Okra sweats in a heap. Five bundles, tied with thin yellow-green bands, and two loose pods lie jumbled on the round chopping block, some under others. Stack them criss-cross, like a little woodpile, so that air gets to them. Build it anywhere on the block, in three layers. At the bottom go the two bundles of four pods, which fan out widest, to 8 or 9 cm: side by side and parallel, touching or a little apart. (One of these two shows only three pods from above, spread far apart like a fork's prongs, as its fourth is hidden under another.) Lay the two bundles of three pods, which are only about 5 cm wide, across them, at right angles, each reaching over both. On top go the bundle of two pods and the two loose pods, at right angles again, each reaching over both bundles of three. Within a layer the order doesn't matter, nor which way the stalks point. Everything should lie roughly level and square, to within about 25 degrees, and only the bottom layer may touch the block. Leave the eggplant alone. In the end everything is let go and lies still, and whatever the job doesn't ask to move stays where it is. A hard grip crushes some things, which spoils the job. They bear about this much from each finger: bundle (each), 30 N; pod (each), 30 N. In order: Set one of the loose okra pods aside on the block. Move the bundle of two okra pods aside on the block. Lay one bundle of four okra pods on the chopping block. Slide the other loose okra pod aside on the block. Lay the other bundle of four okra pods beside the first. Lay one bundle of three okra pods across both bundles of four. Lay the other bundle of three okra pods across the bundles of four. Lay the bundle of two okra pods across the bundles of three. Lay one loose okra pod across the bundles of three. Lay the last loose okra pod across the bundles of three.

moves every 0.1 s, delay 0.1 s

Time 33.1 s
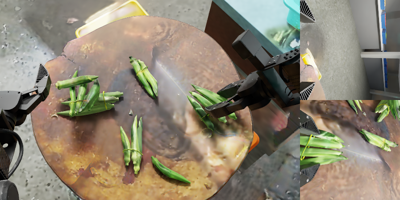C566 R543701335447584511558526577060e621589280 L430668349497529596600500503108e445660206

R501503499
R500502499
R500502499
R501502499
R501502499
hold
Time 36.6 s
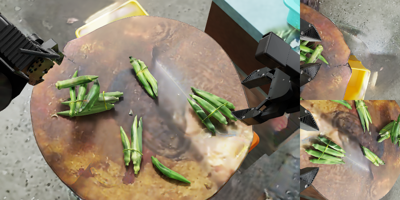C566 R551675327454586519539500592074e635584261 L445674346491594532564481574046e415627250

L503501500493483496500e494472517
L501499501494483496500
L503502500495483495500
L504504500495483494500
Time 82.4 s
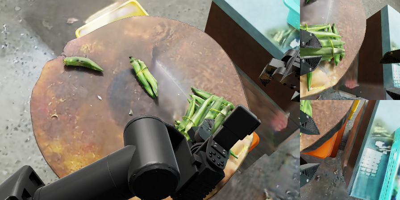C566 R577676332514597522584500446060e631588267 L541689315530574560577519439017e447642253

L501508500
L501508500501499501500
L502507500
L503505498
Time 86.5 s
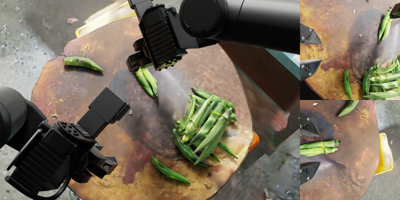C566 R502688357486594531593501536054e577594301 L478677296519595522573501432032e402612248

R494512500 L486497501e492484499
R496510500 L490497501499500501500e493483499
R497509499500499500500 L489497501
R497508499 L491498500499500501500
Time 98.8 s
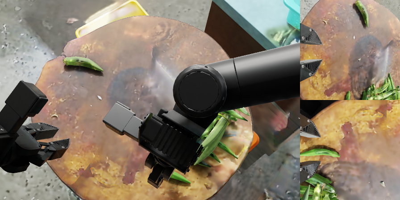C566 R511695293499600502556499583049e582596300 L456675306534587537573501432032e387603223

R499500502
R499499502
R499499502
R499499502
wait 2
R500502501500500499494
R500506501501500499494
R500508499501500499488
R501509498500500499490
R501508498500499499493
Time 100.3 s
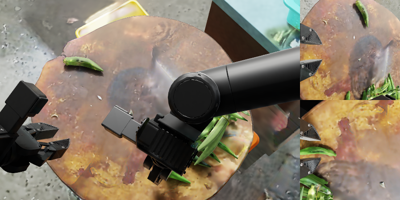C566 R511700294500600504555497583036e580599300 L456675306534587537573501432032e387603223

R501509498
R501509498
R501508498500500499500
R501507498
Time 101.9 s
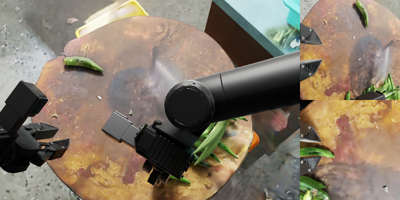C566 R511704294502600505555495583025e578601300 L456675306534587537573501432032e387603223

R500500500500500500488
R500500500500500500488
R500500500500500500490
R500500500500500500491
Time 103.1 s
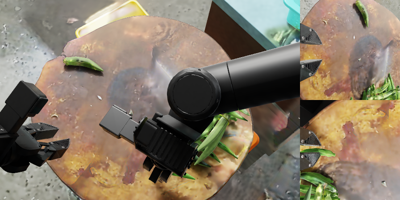C566 R511687293502600504555496583014e581594301 L456675306534587537573501432032e387603223

R498488505
R500499502
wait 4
R504494507500501499500
R509489513500502498500
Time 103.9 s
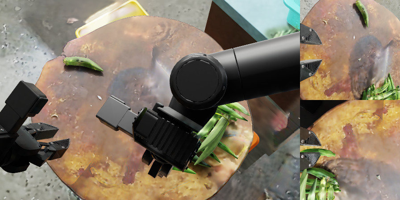C566 R512685294502600504555495583014e582590301 L456675306534587537573501432032e387603223

R515488523499503497500
R519490528498504496500
R515493524499504497500
R513494522499504498500
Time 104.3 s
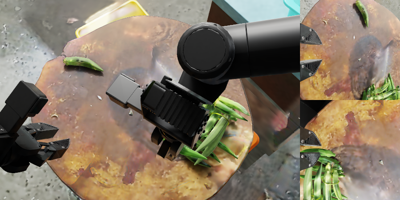C566 R518681303507600502559494581014e584586301 L456675306534587537573501432032e387603223

R514495520499503497500
R514495521499503497500
R510497514499502498500
R507501511500502499500
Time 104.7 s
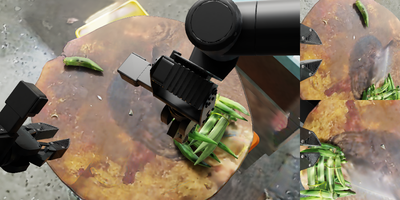C566 R524679310510599500561494579014e584584301 L456675306534587537573501432032e387603223

R506505508499502499500
R506506508
R505506506
R503505504499501499500
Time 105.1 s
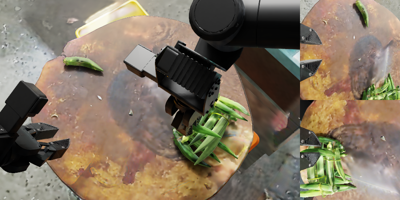C566 R526681313511599499562494578014e584585301 L456675306534587537573501432032e387603223

R503504504
R503504504
R504504504500501499500
R502503502
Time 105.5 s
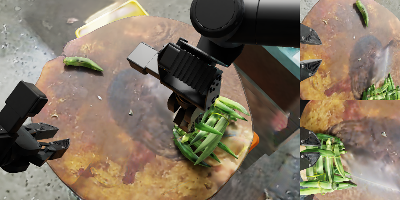C566 R527682315512599498564494577014e584586301 L456675306534587537573501432032e387603223

hold
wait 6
R507498508500499501500
R513497515
R511497514501501501500
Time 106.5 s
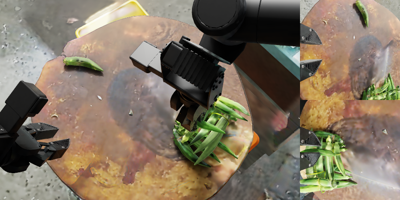C566 R530682318512599498563494578014e585586301 L456675305534587537573501432032e387603223

R506505508
R505510505501500501500
R505511504
R504508503
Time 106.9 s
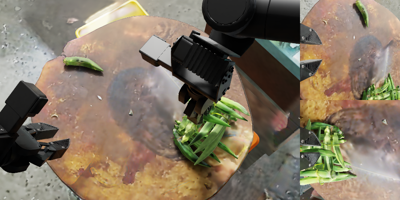C566 R533685321511599500563493577014e587588300 L456675305534587537573501432032e387603223

R503507503
R503506503
R503506503
R502506503500500501500
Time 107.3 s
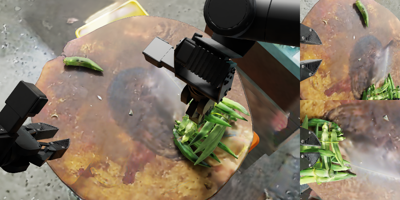C566 R534688322511599500563493577014e587590300 L456675305534587537573501432032e387603223

R502505502
R502502501e502496500
Re501495500
R501499502
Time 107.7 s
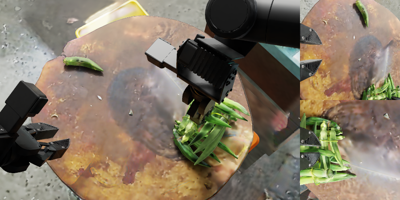C566 R534690322510599499564494577014e587590300 L456675305534587537573501432032e387603223

hold
hold
R500499501500499500514 L500501506499504502506
R500498501500499500513 L501502511499508503506
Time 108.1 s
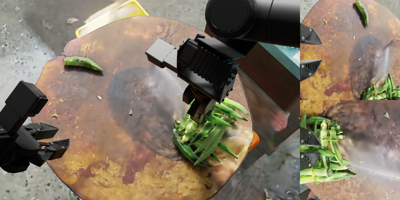C566 R534690322510599499563494577016e587589300 L456676306534587535571501430034e388603226

R499486500500500500510 L501501520499512505505
R497474500 L501502524499515508500
R511474505502497503500 L502500524500514507500
R526480509503494506500 L502501520500512506500
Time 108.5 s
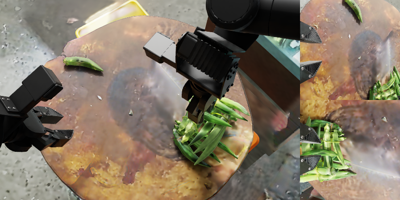C566 R535682323509600501562494579025e591586298 L458676314533590528556505417038e391602235

R532483509503495507500 L500501518500510506500
R531488507503494507500 L501501517500510505500
R533494507502493508500e543499478 L500501518500511505500
R534497506502494508500e543497474 L500502518500511506500
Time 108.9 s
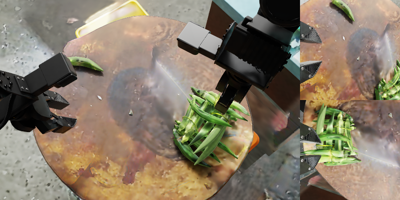C566 R548678326498600505554497584025e606585291 L459677321530593523541509409038e395600243

R523496504502497504500 L499501512501506504500
R522497503502496504500 L500500512501506503500
R529498506502494507500 L500501516501509505500
R537498507502495508500 L500501518501511506500
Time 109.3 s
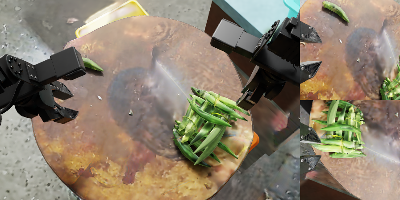C566 R559677329489599509548498588025e619585282 L459678327527594521529513405038e398597248

R524499502501497504500 L499501511501507503500
R524500501500496504500 L498501512501506503500
R529499506501494507500 L499501516502509505500
R539499506501495507500 L501501519502510505500
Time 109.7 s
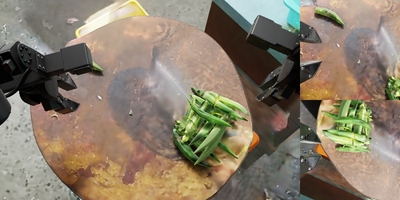C566 R570676331479597510541499591025e629585270 L460678332524595519516516403038e401595253

R525500502500497504500 L499501511501506503500
R511501499 L499501516502509505500
L500502524503514507500
L501502528505516507500e515501516
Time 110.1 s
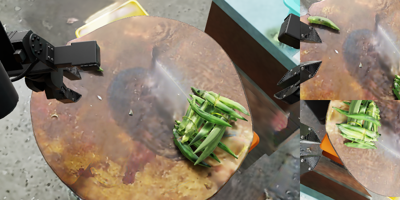C566 R576676332476597510538500592025e634585262 L462679339521596519498520402038e406594258

L499503528505516507500e515503514
L501504527504516506500
L501504528505516506500
L499507529506515506500
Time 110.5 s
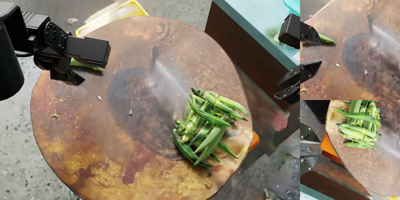C566 R576676332476597510538500592025e634585262 L464681352517596523469527409038e413595265

L499510528506514506500
L498508517504509504500
L498512507502504502500
L498516505501502501500
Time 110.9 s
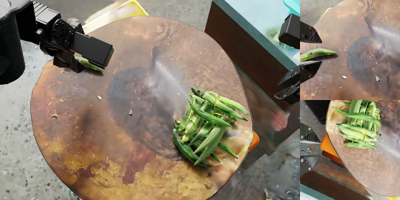C566 R576676332476597510538500592025e634585262 L464684359516595526458531415038e419596268

L500517503500502501500
L499513504501502501500
L499511503
L498509502
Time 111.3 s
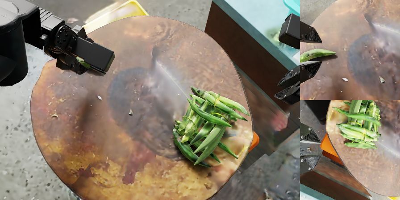C566 R576676331476597510538501592025e634585262 L464689360516595527455531416038e421599269

L499508502500501500500
L499508503501502500500
L498508502
L498507501500501501500
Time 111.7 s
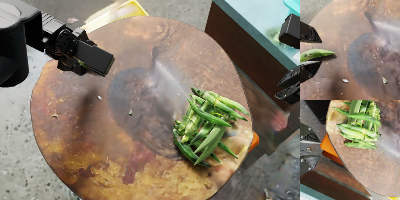C566 R576676331476597510538501592025e634585262 L464693361517595527453532417038e423600270

L499504501
hold
hold
hold
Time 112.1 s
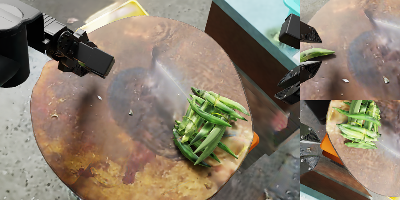C566 R576676331476597510538501592025e634585262 L464693361517595527453532418038e423601270

L496500501500496501500
L494500502501493501500
L494500502501492501500
L494500502501491501500
L495500502501491501500
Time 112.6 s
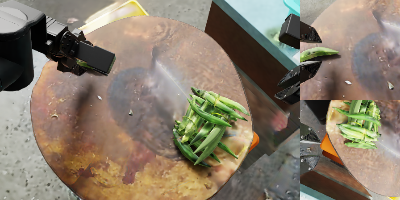C566 R576676331476597510538501592025e634585262 L461694362511595530462532413038e423601269

L496500501500494500500
L496501502500495500500
L495502504501493501500
L496503504501493501500
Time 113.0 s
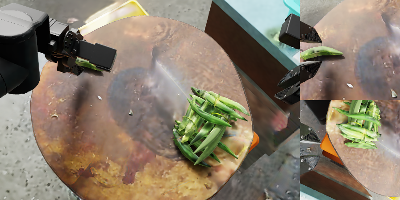C566 R576676331476597510538501592025e634585262 L458695364506595532471532410038e423602269

L497503503501493500500
L498502502500495500500
L500503501
L500504503
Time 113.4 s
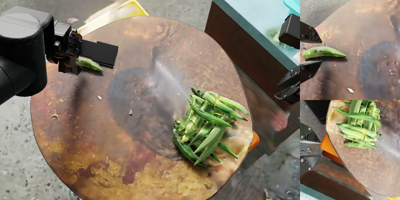C566 R576676331476597510538501592025e634585262 L458696364504595532476532409038e425603270

L499506503500499500500
L500507503
L500507503500498500500
L499506503
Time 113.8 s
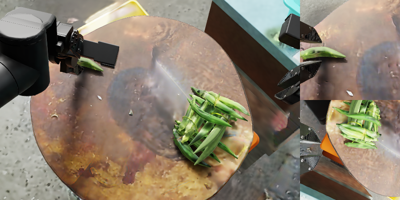C566 R576676331476597510538501592025e634585262 L457699366503595532477532408038e427604270

L499506502
L499506503501499500500
L500507503
L500507502500498500500
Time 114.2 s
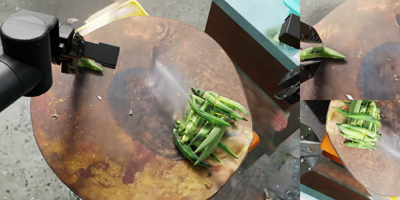C566 R576676331476597510538501592025e634585262 L457701367503594533478533408038e429606271

L499507502
L499503502
hold
hold
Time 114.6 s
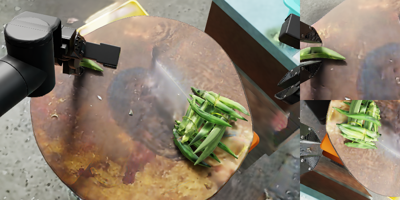C566 R576676331476597510538501592025e634585262 L457703367502594533479533408038e431607271

hold
L500501500500500500494
L500501500500500500494
L500501499500500500488
L501500499500500500488
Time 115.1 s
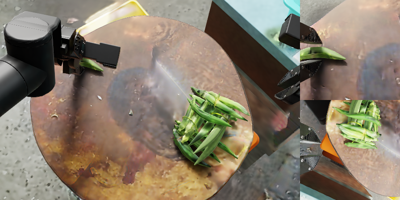C566 R576676331476597510538501592025e634585262 L457703367502594533479533408032e431607271

L500500500500500500488
L499500500500500500488
L499500500500500500488
L499500500500500500494
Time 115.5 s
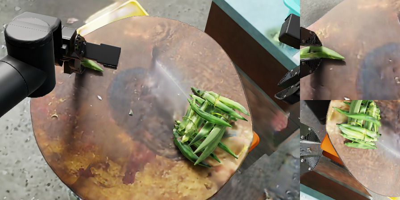C566 R576676331476597510538501592025e634585262 L457703367502594533479533408023e430607271

L499500500500500500494
L499486500500500500494
L499472500500500500504
L501453503
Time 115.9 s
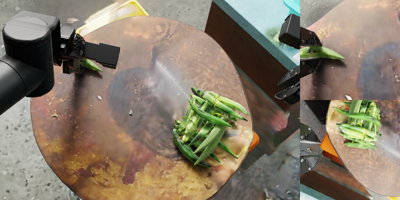C566 R576676331476597510538501592025e634585262 L456699366502595532479532408023e428604271

L503442503
L502461505
L502485504
hold
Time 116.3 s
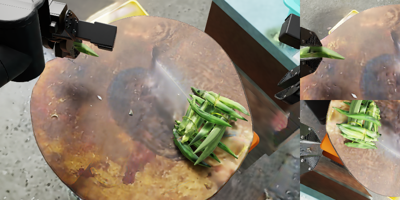C566 R576676331476597510538501592025e634585262 L457684367502594533479533408023e424597270

hold
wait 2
L511498493501501499500
L521497487502501498500
L530497483503503497500
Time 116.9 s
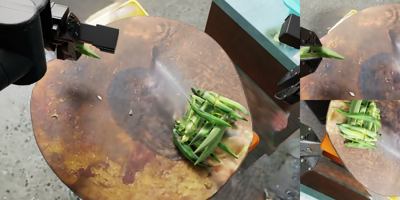C566 R576676331476597510538501592025e634585262 L461684364503594534479534408023e422597270

L532497482503503497500
L532498480503503498500
L533498480503503498500
L533498480503503497500
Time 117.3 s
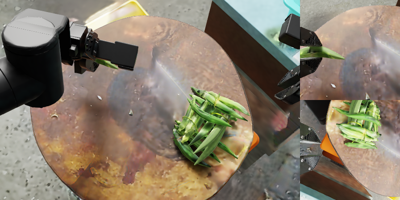C566 R576676331476597510538501592025e634585262 L473683356508592538477539411023e419598268

L533497480503503497500
L532497479503503497500
L533497480503503497500
L532498480503503497500
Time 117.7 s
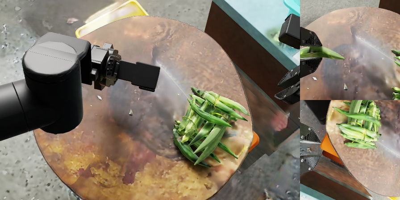C566 R576676331476597510538501592025e634585262 L486682346513590542476544414023e419601267

L534498480503504497500e504513499
L534498480503504497500
L534498479502503497500
L534497479503503497500
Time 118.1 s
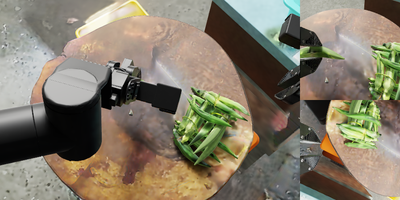C566 R576676331476597510538501592025e634585262 L497682339518588544474547416023e420604267

L534497480504503497500
L534498479503504497500
L534498479502504497500
L533498480503503497500
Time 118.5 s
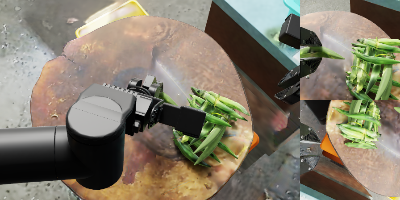C566 R576676331476597510538501592025e634585262 L511680329523585548473553420023e425608268

L534498479503503497500
L521499486501502498500
L520501487501503499500
L524501485503502498500
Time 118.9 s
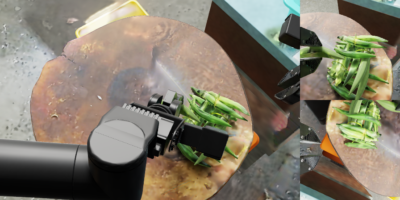C566 R576676331476597510538501592025e634585262 L518680324526583549472555422023e429611269

L529501480502503497500
L521502485501503498500
L515506492
L511511494
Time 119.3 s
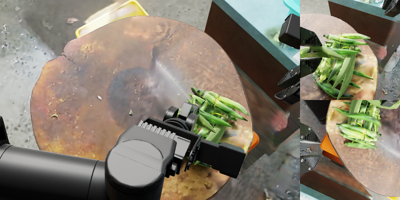C566 R576676331476597510538501592025e634585262 L527681318531581550471558424023e434615269

L508512494501501500500
L506510496e503513495
L505509496e503512495
L506509495
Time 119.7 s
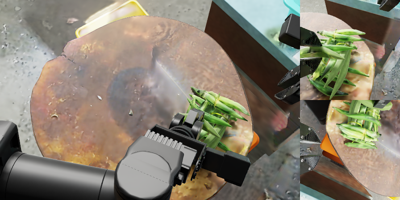C566 R576676331476597510538501592025e634585262 L529685316531580551471559425023e436619268

L506506497500501499500
L505505498
L504506497
L503504498
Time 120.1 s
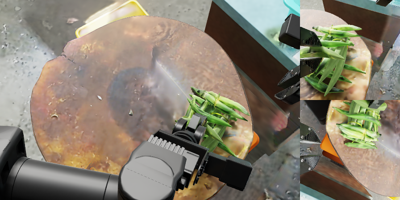C566 R576676331476597510538501592025e634585262 L531687315532580550471559425023e437621268

L502502499
hold
hold
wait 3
L500500500501500500516
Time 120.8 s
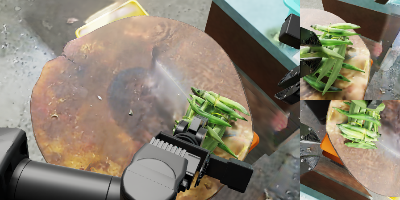C566 R576676331476597510538501592025e634585262 L531688315532580551471559425024e437621267

L500499500501500500516
L496490492500500500513
L493480487500500500505
L482479488497497501500
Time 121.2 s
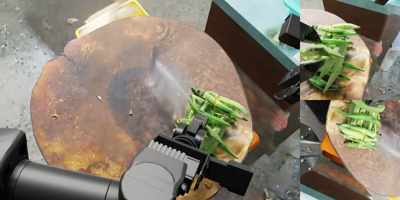C566 R576676331476597510538501592025e634585262 L529683311531581550471558424038e435619268

L472482490494493502500
L473483494495493502500
L472488497494492503500
L466493499492490503500
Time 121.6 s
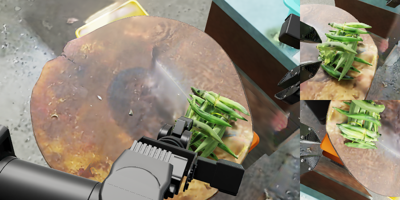C566 R576676331476597510538501592025e634585262 L516679308521587544477548415038e431616268

L474494501495492502500
L473495501494492503500
L467496499491489504500e494525484
L473497501495490503500e498527484
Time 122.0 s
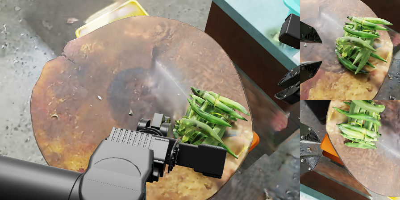C566 R576676331476597510538501592025e634585262 L507677310515591539484541410038e428616266

L468503493491489503500e495521486
L460505492488487503500e489508489
L470500500492491502500
L473497502493492501500
